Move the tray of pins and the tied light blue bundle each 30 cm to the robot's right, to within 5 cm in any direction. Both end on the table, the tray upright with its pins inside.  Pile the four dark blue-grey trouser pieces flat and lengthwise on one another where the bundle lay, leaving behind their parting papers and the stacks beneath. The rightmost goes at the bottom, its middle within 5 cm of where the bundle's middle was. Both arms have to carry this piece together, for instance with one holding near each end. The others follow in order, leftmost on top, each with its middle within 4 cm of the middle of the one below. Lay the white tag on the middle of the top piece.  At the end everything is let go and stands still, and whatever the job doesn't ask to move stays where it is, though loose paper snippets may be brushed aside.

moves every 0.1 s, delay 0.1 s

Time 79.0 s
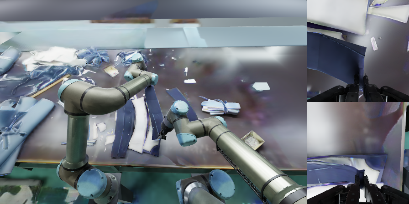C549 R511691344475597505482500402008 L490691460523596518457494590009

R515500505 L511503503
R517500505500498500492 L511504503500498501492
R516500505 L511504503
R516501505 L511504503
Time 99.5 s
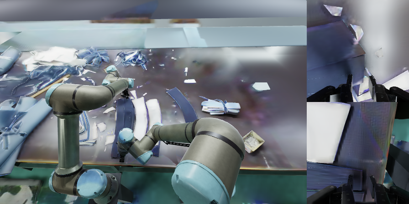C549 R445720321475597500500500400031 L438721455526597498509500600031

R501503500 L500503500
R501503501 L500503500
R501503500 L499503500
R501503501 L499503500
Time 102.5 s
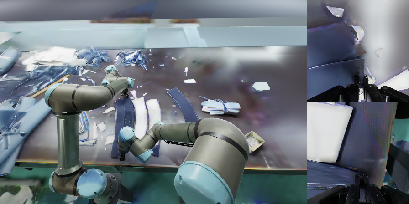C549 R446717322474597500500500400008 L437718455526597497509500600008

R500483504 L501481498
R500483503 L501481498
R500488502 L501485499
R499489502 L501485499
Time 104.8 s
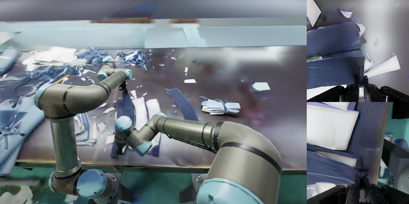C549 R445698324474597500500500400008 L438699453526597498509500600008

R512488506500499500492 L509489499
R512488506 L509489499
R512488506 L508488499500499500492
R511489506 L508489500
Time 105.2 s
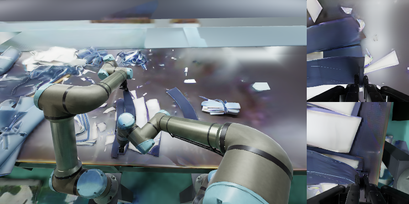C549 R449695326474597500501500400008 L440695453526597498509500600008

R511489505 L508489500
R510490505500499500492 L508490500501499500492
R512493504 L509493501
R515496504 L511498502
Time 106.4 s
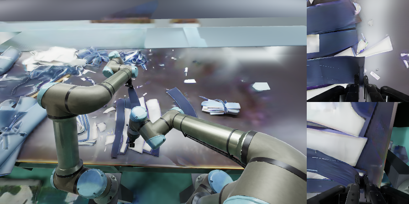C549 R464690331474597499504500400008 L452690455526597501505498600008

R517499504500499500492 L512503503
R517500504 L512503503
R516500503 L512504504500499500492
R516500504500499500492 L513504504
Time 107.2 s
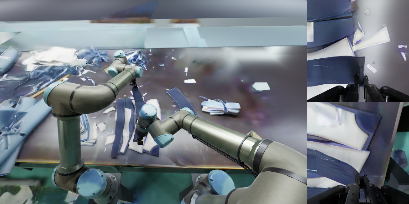C549 R475690334475597499506500400008 L460690458526597503504496600008

R517500504 L512502503
R516500504500499500492 L512503503
R516500504 L512504503500499500492
R516500503 L512503504
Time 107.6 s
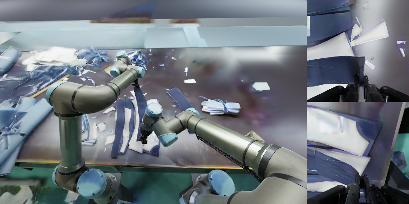C549 R480690336474597498507499400008 L465690459526597504503495600008

R517500503 L512504504
R515500503500499500492 L511504503500499501492
R515500504 L511504502
R515500504 L512503503
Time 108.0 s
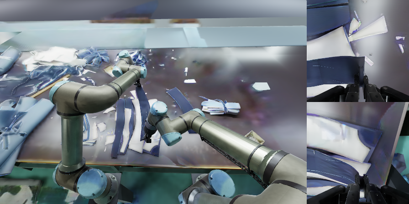C549 R486690337474597497508499400008 L469690460525597505501494600008

R516500504 L512503503
R516500503500499500492 L512503503500499500492
R517500503 L512504503
R517500503 L512503504
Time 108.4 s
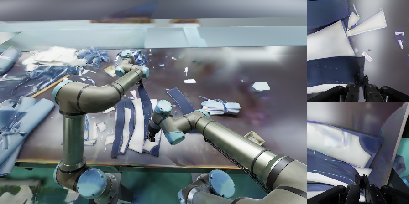C549 R492690338474597497509499400008 L473690461525597506501494600008

R517500504500499500492 L512504504500499500492
R514500503 L510503503
R514500503 L511504503
R515500503 L511503503500499501492
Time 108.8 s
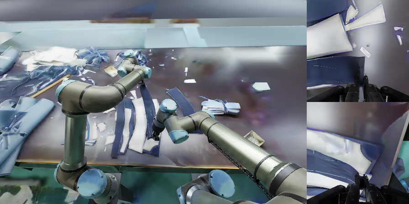C549 R497690340474597497510500400008 L478690463525596507499493600008

R517500504500499500492 L512504503
R517500504 L512504503
R516500504 L513504504501499500492
R516500504500499500492 L512503503
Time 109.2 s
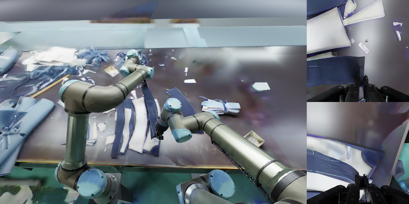C549 R503690341475597497511500401008 L482690464525597507498493600008

R516500504 L512503503
R514500503 L510503503
R514500503 L511504503
R515500503500499501492 L511504503500499500492
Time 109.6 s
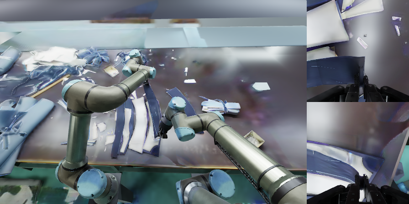C549 R508690343475597497512500401008 L486690465525596509498492600008

R517500504 L512504503
R517500503 L512504503500498500492
R516500503500499500492 L512504504
R516500503 L512504503
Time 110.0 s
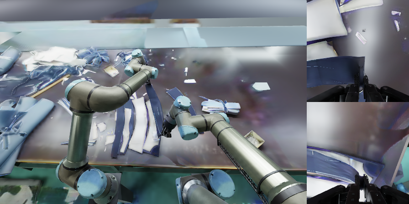C549 R514690344474596496513500401008 L490690466525596510496491600008

R516500504 L512503504501499501492
R515500504 L511504502
R515500503500499500492 L511504503
R515501503 L511504503
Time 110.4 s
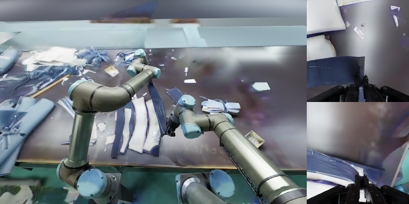C549 R520690346474596496514500401008 L495690468524596511495490599008

R516501503 L512503503
R516501504500499500492 L512504503500499500492
R517500504 L512504503
R517500504 L513504504
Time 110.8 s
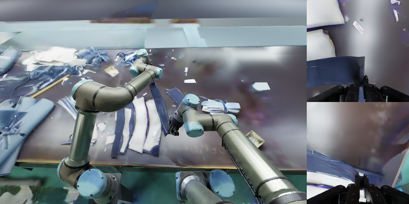C549 R525690347474596496515500401008 L499690469524596511494490599008

R517499504 L513503503500499501492
R514500503500499500492 L511504502
R515500504 L510504502
R515500504 L511504503500499500492
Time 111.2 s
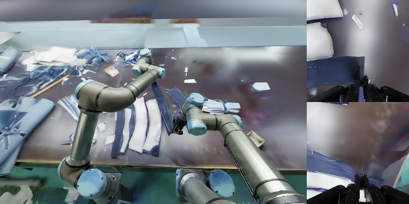C549 R531690349474596495516500401008 L504690470524596512493489599008

R517499505500499499492 L512504504
R516499504 L512504504
R517499504 L512504504500499501492
R517500504500499500492 L512504503
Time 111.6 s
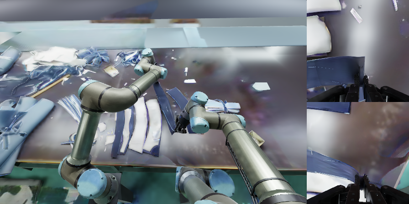C549 R536690350475597495517499402008 L508690471524596513492488599008

R517500504 L512504503
R514500504 L511504502500499500492
R515500504 L511504502
R515500504500499500492 L511504503
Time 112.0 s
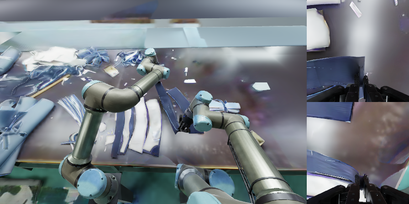C549 R542690352475597495518499402008 L512690472523596514491488599008

R517500504 L512505504501499501492
R516500504 L512505503
R517500504501499500492 L512504503
R516500504 L512504503
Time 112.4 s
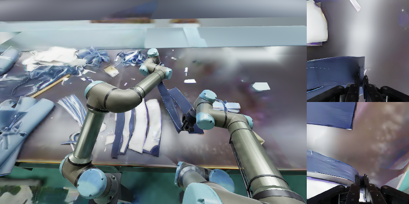C549 R547690353475597495519499402008 L516690474522596516490486599008

R517500504 L512504503
R514500503 L511504503500499500492
R515500504500499500492 L510504503
R515500504 L511504503
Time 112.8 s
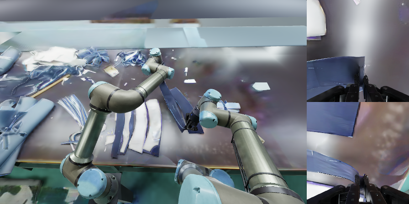C549 R553690355475597495520500402008 L521690475523596516489486598008

R517500505 L512504503500499501492
R517500504 L512504503
R516500504500499500492 L512505503
R517500504 L512505503500499500492
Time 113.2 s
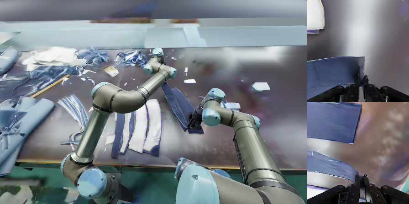C549 R559690356475597495521500402008 L525690476522596517488485598008

R516499504 L512505503
R515500504500499500492 L511504502
R515500503 L511504503501499501492
R516502504 L511506503
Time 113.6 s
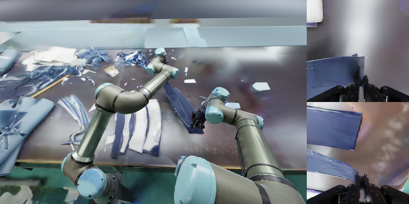C549 R564690358475597494522500403008 L529690477522596518487485598008

R517502504 L512507504
R516502504 L512507504
R516502504500499500492 L512507503
R516502504 L512506504500499500492
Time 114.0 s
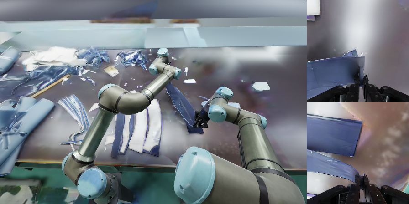C549 R570691359475597494523500403008 L534690479521596519486484598008

R517502504 L513506504
R513501503 L510506503
R512505502 L509510503500500501492
R511508502 L508513504
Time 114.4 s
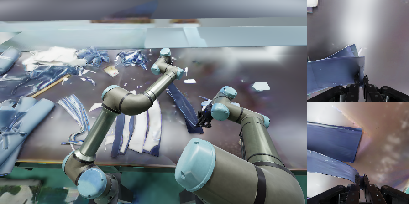C549 R575691361475597494524500403008 L538691480522596520486483598008

R513511501 L510516505501500501492
R513511501 L510516505
R513512500 L511516505501500501492
R513512501 L511516506
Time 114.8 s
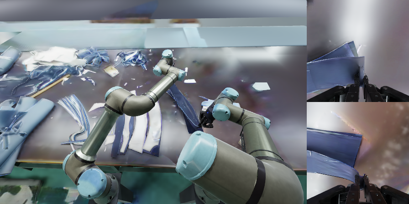C549 R579695361475597494524500403008 L542695482521596521486482597008

R512512501 L510516506501500501492
R511510501 L509515505
R507512499 L505516503
R503515498 L502517502
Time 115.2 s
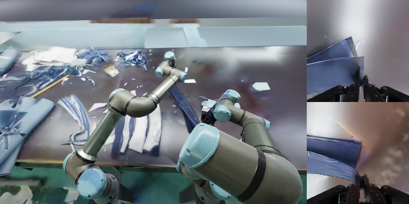C549 R583699362475597494524500403008 L545699484520595522486480597008

R501517497 L498520502
R501517497 L498521502
R501516497 L498521503
R501516497 L498521503
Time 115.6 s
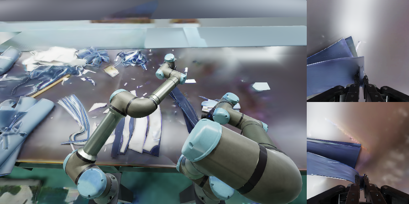C549 R584705361475597494524500403008 L546704485520595522486480597008

R501515497 L497520503
R501512498 L497515502
R501511498 L497515501
R501510498 L498514501
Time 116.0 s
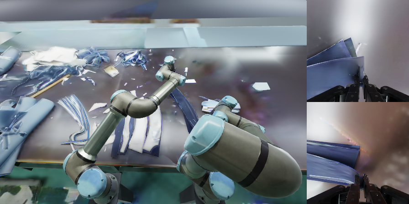C549 R584710360475597494524500403008 L545709485520595522486480597008

R501511498 L498516501500500501492
R501509498 L498515501
R501509498 L498514501
R501508498 L499513501
